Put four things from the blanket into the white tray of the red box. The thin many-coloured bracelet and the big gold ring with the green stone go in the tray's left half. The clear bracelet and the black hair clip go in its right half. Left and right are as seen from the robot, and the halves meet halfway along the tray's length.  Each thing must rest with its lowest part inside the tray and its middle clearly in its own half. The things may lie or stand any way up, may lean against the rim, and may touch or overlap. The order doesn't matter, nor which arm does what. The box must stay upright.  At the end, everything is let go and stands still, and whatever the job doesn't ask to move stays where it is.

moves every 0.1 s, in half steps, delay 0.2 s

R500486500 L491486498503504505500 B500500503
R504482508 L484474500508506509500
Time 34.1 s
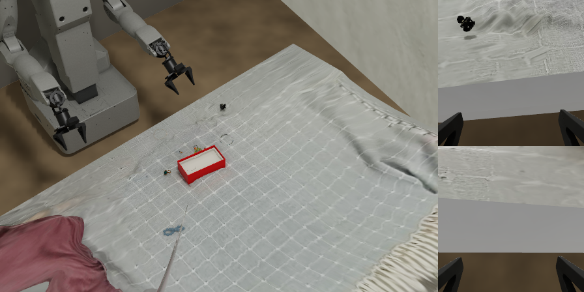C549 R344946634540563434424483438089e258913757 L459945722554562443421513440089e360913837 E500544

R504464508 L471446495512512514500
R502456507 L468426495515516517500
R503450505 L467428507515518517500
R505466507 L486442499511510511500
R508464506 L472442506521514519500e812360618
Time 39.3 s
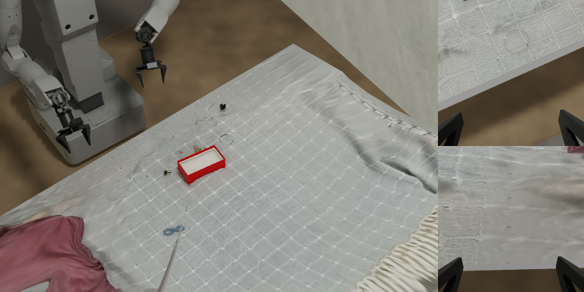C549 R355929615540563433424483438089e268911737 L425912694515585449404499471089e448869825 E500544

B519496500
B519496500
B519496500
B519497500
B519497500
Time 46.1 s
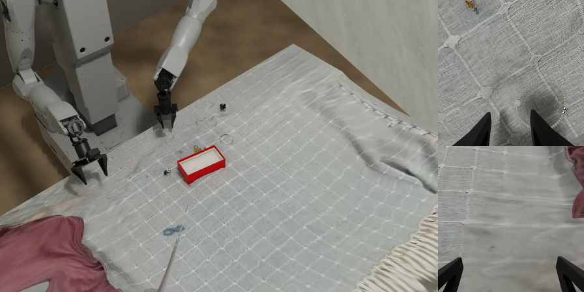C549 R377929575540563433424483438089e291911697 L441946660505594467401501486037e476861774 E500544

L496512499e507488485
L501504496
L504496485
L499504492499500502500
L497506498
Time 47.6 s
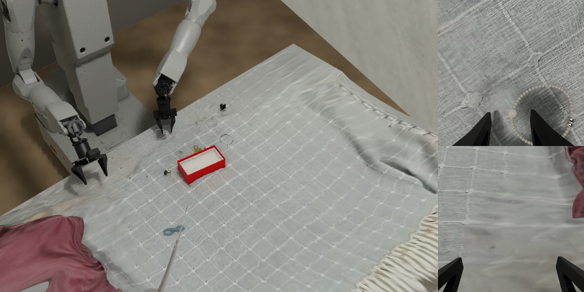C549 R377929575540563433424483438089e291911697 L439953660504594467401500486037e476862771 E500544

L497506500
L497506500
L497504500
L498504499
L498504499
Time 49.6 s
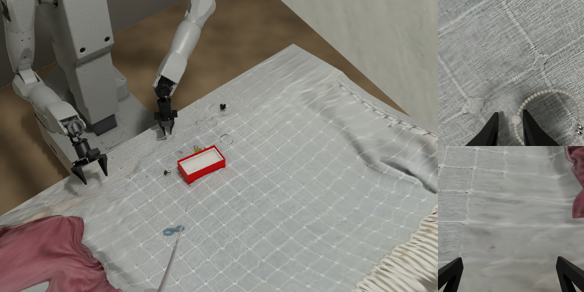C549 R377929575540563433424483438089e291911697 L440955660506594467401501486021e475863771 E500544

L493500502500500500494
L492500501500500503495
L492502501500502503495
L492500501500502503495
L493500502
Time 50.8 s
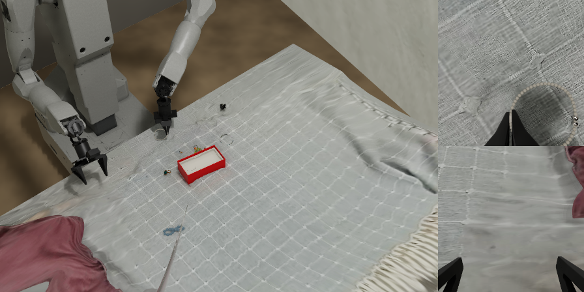C549 R377929575540563433424483438089e291911697 L438954660503594467401499486002e476862771 E500544

L520410490495498496500
L519434492497498495500
L510468500
L505490504e508486499
L506496502e506488499
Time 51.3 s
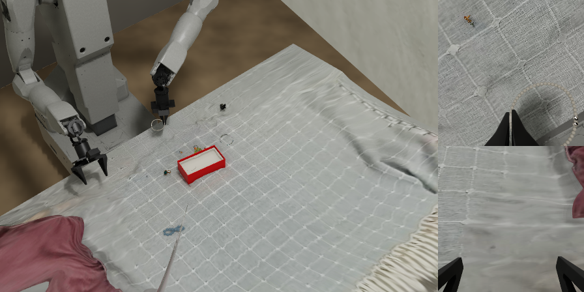C549 R377929575540563433424483438089e291911697 L438937659504594466401499486003e479857773 E500544

L507494498
L512486491
L509488495
L508492496
L508492496
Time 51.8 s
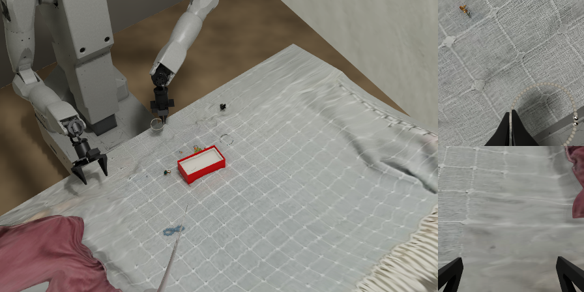C549 R377929575540563433424483438089e291911697 L437939661503595468401499487003e479856773 E500544

L510492497
L510492497
L508492496
L508492496
L508492496
L508492496
L508492496
L507492498
L504494498
L503496500
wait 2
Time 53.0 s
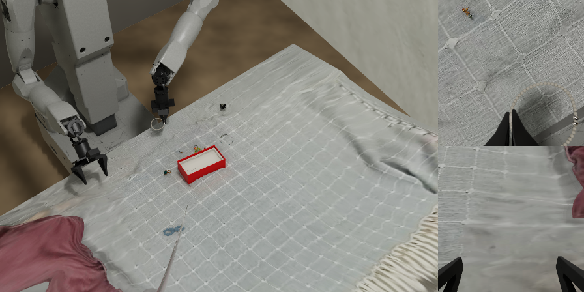C549 R377929575540563433424483438089e291911697 L438938661504595468401499486002e479856772 E500544

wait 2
L514496483498498499500
L525494469497496500500
L540490450496494499500
L544488441494494498500
L538488438496494499500
L537490440496494499500e503486457
L541490438496492499500e503484454
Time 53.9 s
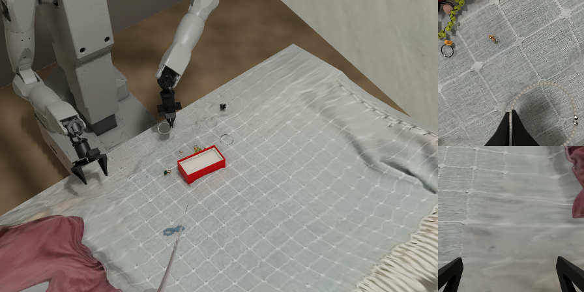C549 R377929575540563433424483438089e291911697 L447936652507593465402500481002e479855768 E500544

L545486436493492499500
L545484433493492499500
L541492441496494499500
L541490438496494499500
L541488438496494499500
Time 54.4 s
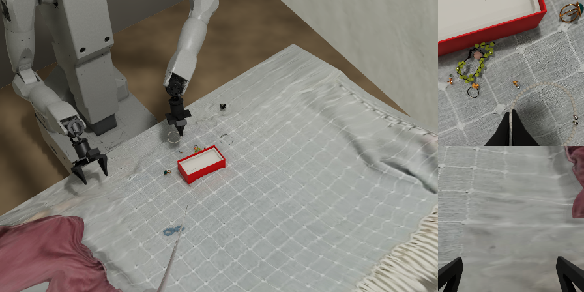C549 R377929575540563433424483438089e291911697 L458934637510592462403500474002e479854759 E500544

L542488437494492498500
L542490437494492498500
L540490440496494499500e492486448
L538490438496494499500e491484447
L536484444
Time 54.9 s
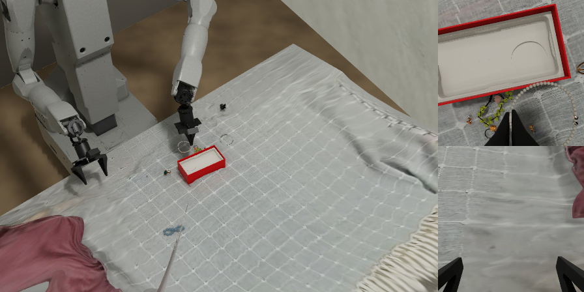C549 R377929575540563433424483438089e291911697 L470932623514590458405500468002e477853749 E500544

L526488454
L520496465
L519502466
L515516474
L508530483
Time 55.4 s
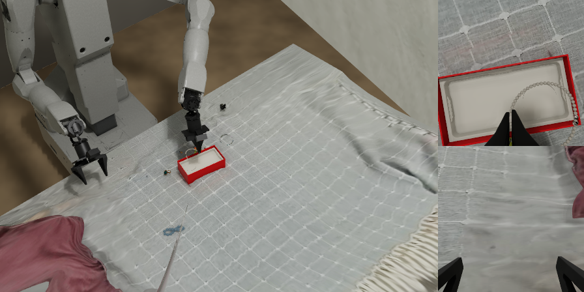C549 R377929575540563433424483438089e291911697 L478931611516589457406499465002e475851739 E500544

L499542494
L496542499
L492534504
L493526502
L496522499
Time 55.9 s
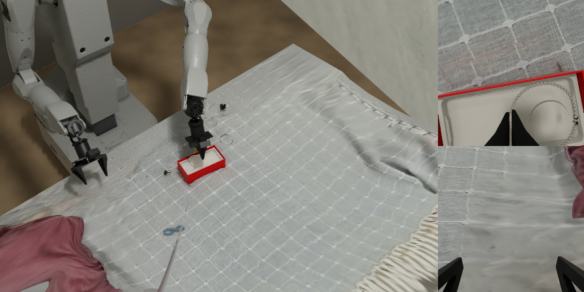C549 R377929575540563433424483438089e291911697 L481937608516589457406500465002e472853734 E500544

L496522499
L496518499
L494512501
L496516502
L497518500
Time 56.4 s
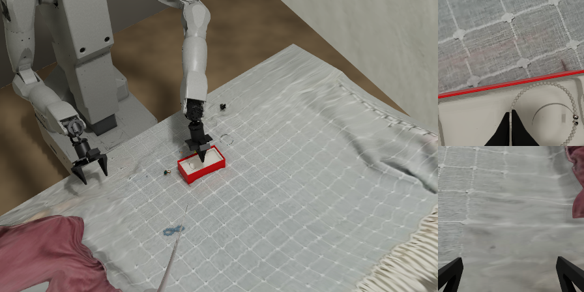C549 R377929575540563433424483438089e291911697 L481940608516588456406500465002e471854733 E500544

L496518499
L493514502502502501514
L492514504502502501511
L493512505503500500506
L498506503
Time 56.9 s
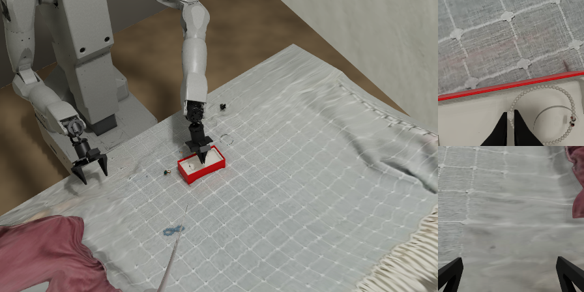C549 R377929575540563433424483438089e291911697 L481943608516588456406499465013e470855733 E500544

L496502499
L496502499
L497502500
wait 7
L499478502
L500456500
L505432509499500502525
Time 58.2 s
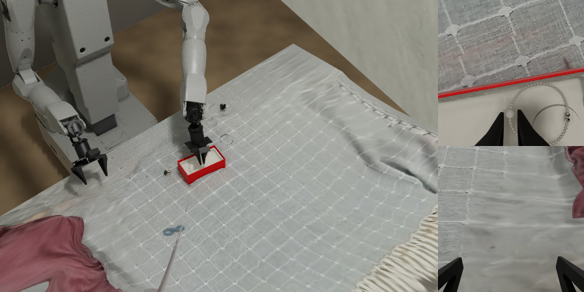C549 R377929575540563433424483438089e291911697 L480943608516589457406500465013e470855733 E500544

L521414519499498502525
L547434544500490500513
L555468559504484501500
L549490567506484502500
L540506572508486503500
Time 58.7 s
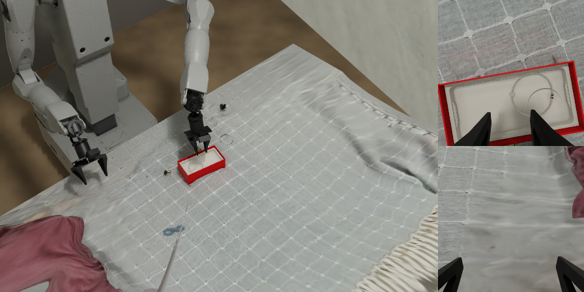C549 R377929575540563433424483438089e291911697 L484928613517589458408499461037e476850740 E500544

L537504570505488504500
L542500569506486502500
L533496546504490501500
L532502543503490502500
L535510553503488502500e514482534
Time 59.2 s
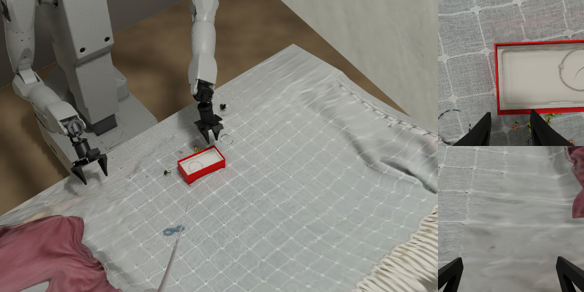C549 R377929575540563433424483438089e291911697 L492931629519592465413500451037e480849751 E500544

L536518561505486504500e513482538
L526508541504492501500
L531512532503490500500
L525528530502490501500
L522532530502490501500
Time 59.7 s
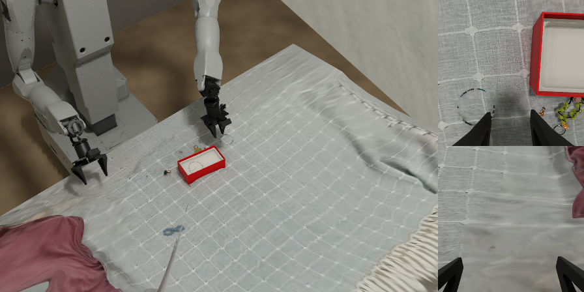C549 R377929575540563433424483438089e291911697 L498934640519594471417500445037e482848758 E500544

L515530527503492502500
L510524523503494502500
L510510513
L506510505
L503512502
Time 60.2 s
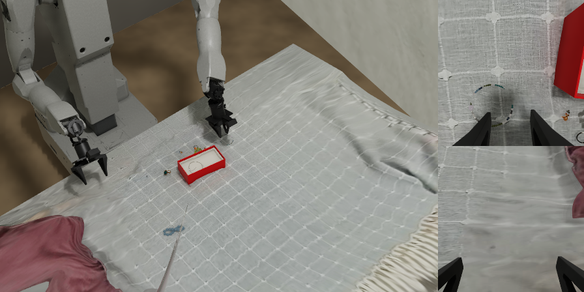C549 R377929575540563433424483438089e291911697 L502940645520594474420500439037e482849760 E500544

L503514502
L500516503
L502514501
L500512500
L500508497
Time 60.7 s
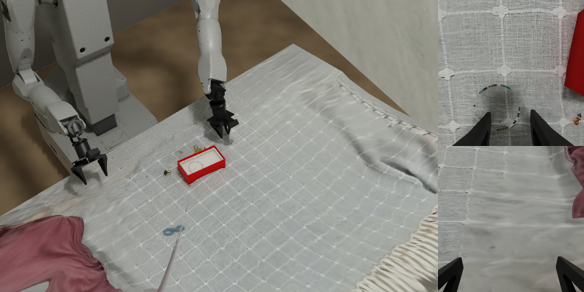C549 R377929575540563433424483438089e291911697 L504944647520594474421500438037e481850760 E500544

L501504498
hold
hold
hold
L498502499
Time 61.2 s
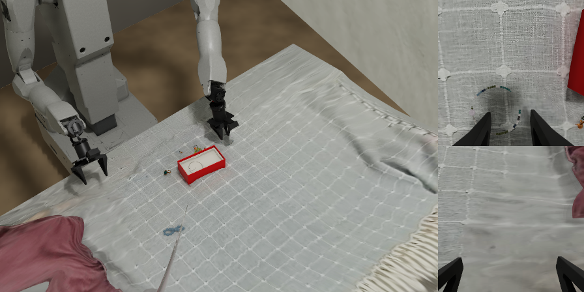C549 R377929575540563433424483438089e291911697 L504946647520594474421500438037e481851760 E500544

L496508499
L496508499
L493512499
L493510499
L494508501
L494510501
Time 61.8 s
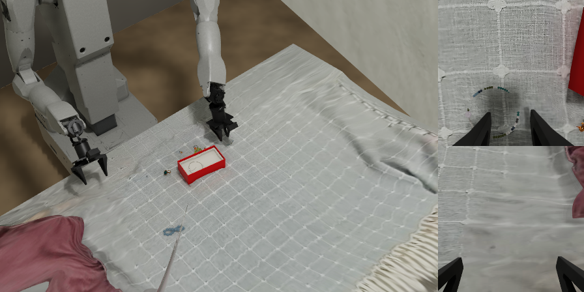C549 R377929575540563433424483438089e291911697 L503948647520594474421500438037e480852759 E500544

L494510498
L494508498
L494510498
L496510499
L497508500
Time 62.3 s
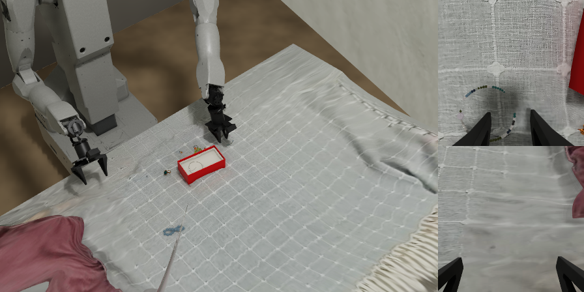C549 R377929575540563433424483438089e291911697 L502950646520594474421500438037e479853758 E500544

L496508499
L498506499
L498506499
L500506500
L500506500
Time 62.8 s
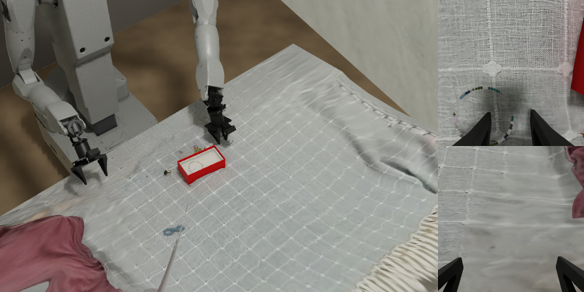C549 R377929575540563433424483438089e291911697 L501952646520594474421500438037e479854758 E500544

hold
L500502500
L500504500
L500504500e493510502
L500504500
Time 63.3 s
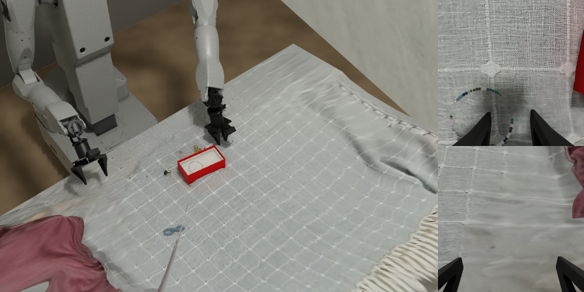C549 R377929575540563433424483438089e291911697 L501954646520594474421500438037e478855757 E500544

L495508503
L498508503
L500504500
L500500500
hold
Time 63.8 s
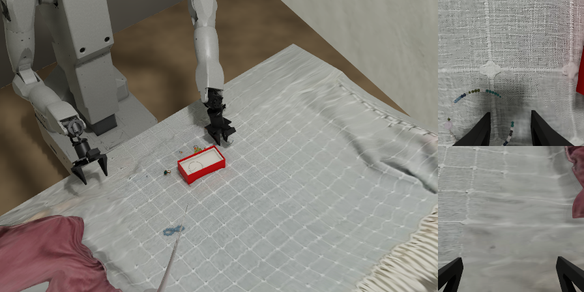C549 R377929575540563433424483438089e291911697 L501955646520594474421500438037e478856758 E500544

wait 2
L500500500500500500495
L500500500500500500495
L498500499500500500495
L498500499500500500495
L496500499499500502495
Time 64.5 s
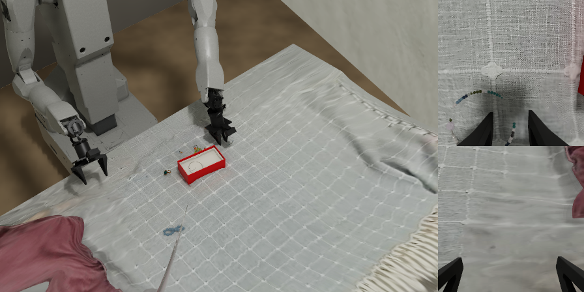C549 R377929575540563433424483438089e291911697 L502955646521594474421500438032e477856757 E500544

L496500499499500502495
L496500499499500502495
L496500499500500500495
L496500499500502500495
L496500499500502500495
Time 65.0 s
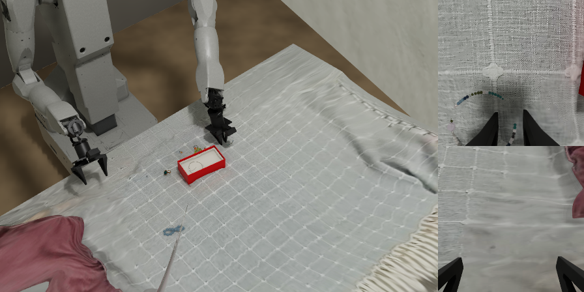C549 R377929575540563433424483438089e291911697 L502955646521594474421500438022e477856757 E500544

L496500499500500503495
L496500499500500503495
L494500498499500502495
L492500497499500502495
L493500499499500502495
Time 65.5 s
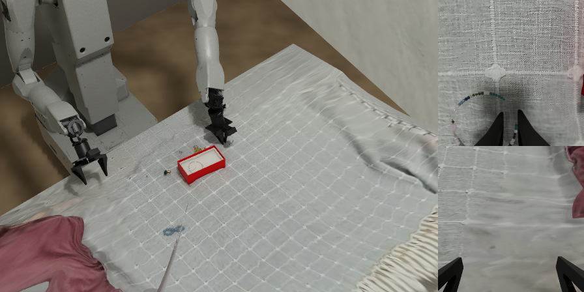C549 R377929575540563433424483438089e291911697 L503955646521594474421501438012e478856757 E500544

L493500499500500503495
L493500499
L496500499
L493500499
L493500499
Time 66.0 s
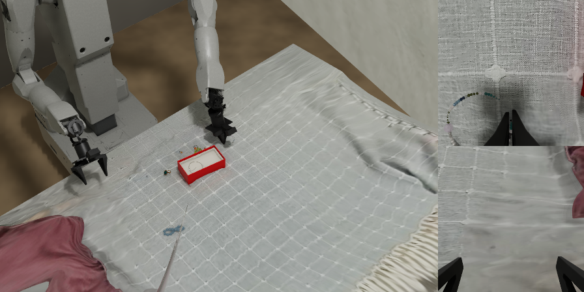C549 R377929575540563433424483438089e291911697 L503955646521594474422500438003e478856758 E500544

L493482499500502500507
L493464499
L496430499
L503406500
L518408496
L518428496
L507464501
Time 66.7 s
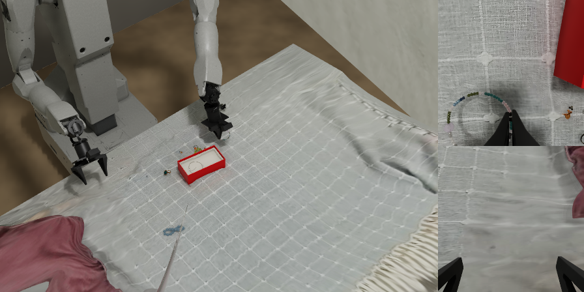C549 R377929575540563433424483438089e291911697 L499944646519595474420500439003e480853760 E500544

L499490504
L495502506
L496500502
hold
L502496501
